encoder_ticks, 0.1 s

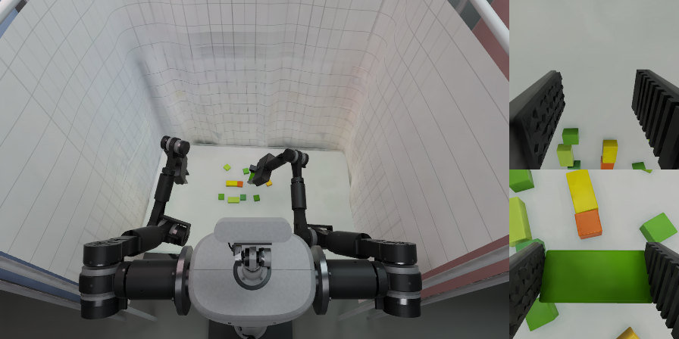R joints -66 112 94 -78 10 93 -69, 568 -4 92, 12 53 -84, 96 -27 -4, 56. L joints -118 -100 106 -95 -4 122 -111, 548 313 116, 1 -9 -100, 100 0 1, 41. Camera -172 7 1357, 53 -2 -85, 0 -100 2
1293,3323,3117,1155,2162,3104,1263,56,709,905,3259,967,2004,3439,780,41

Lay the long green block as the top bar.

1307,3321,3076,1180,2134,3065,1365,46,709,905,3259,967,2004,3439,780,41
